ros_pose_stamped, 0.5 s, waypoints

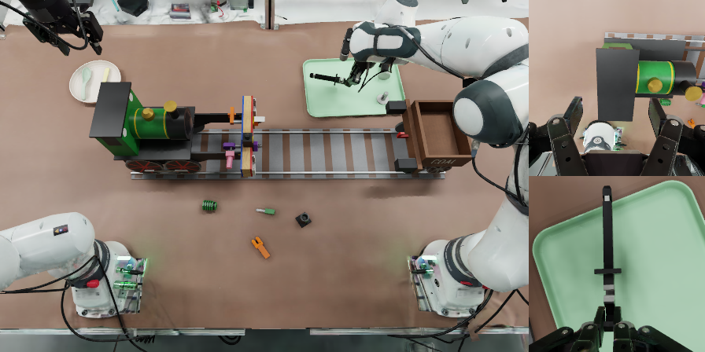R 634 -284 85, 0 19 -98, 96 -28 -6, 10. L 444 452 457, 0 0 -100, 3 -100 0, 70. Camera -92 21 1039, 35 1 -94, 0 -100 -1
right_pose: {position: {x: 0.6339, y: -0.2842, z: 0.0853}, orientation: {x: -0.797, y: -0.596, z: -0.054, w: 0.077}}
right_gripper: {position: 0.0104}
left_pose: {position: {x: 0.4437, y: 0.4515, z: 0.4569}, orientation: {x: -1.000, y: -0.014, z: 0.002, w: 0.001}}
left_gripper: {position: 0.0701}

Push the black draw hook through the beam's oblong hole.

right_pose: {position: {x: 0.4789, y: -0.1813, z: 0.1214}, orientation: {x: -0.740, y: -0.663, z: -0.084, w: 0.074}}
right_gripper: {position: 0.0001}
left_pose: {position: {x: 0.4435, y: 0.4514, z: 0.4569}, orientation: {x: -1.000, y: -0.015, z: 0.002, w: 0.001}}
left_gripper: {position: 0.0703}
